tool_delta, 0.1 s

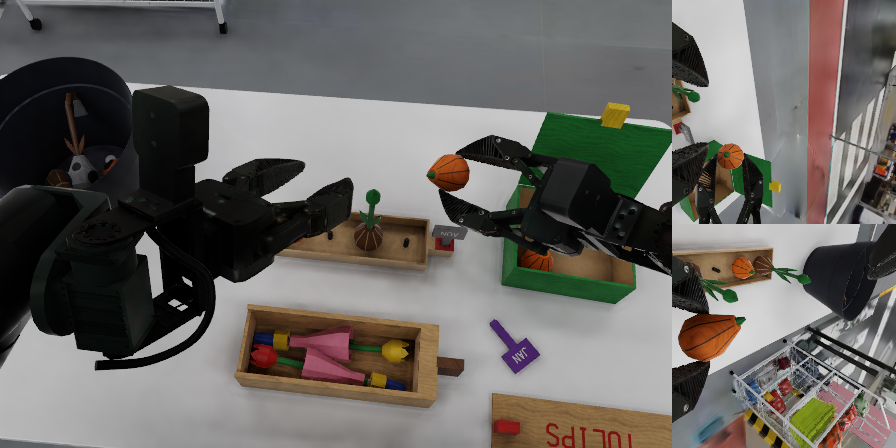R 137 598 351, -66 47 58, 42 -41 81, 44. L -13 516 300, 57 50 65, 82 -29 -50, 53. Camera 831, 0 90 43, 100 0 0

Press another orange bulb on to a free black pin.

R540480514479516522456 L500500500500500500499
